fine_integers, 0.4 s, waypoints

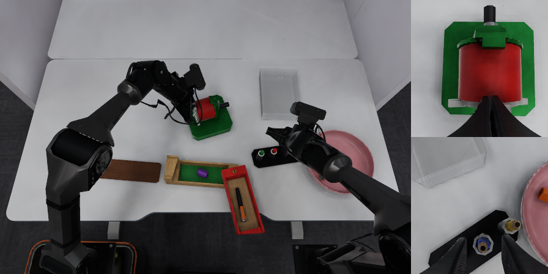R 322 -252 135, 45 -19 -87, -39 -92 0, 30. L 440 37 120, 13 -41 -90, -95 -31 0, 0. Camera -4 -4 876, 41 0 -91, 0 -100 0
32167,-25247,13513,28887,-5835,7595,3021,44009,3714,12020,22905,-16714,5200,0

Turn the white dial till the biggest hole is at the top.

32173,-25244,13520,28876,-5852,7586,3069,42303,3361,11788,23018,-16538,5051,44
